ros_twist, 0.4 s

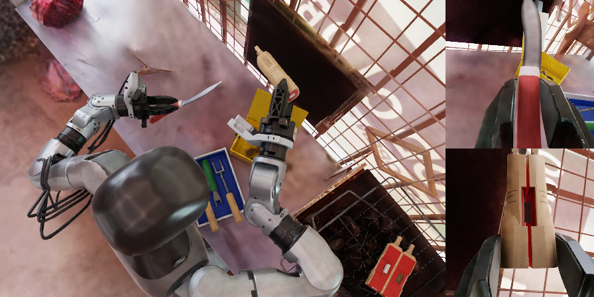R 337 46 322, 78 61 10, -25 17 95, 42. L 186 236 122, 82 -57 -7, -51 -78 35, 18. Camera 89 -77 867, 16 20 -97, 78 -63 0

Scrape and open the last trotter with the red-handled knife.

right_twist: {linear: {x: 0.015, y: -0.135, z: -0.022}, angular: {x: 0.51, y: 0.49, z: -0.11}}
right_gripper: {position: 0.000}
left_twist: {linear: {x: 0.008, y: 0.075, z: -0.081}, angular: {x: 0.64, y: 0.32, z: 0.02}}
left_gripper: {position: 0.000}
